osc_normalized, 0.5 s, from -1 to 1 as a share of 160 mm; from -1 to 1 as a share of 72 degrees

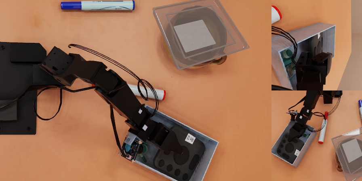R 170 -129 44, 63 -49 -61, 49 -36 79, 34. Camera -23 -113 704, 21 12 -97, 98 -5 20

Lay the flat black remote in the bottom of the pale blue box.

[0.012, -0.015, -0.089, 0.279, 0.364, -0.004, 0.08]
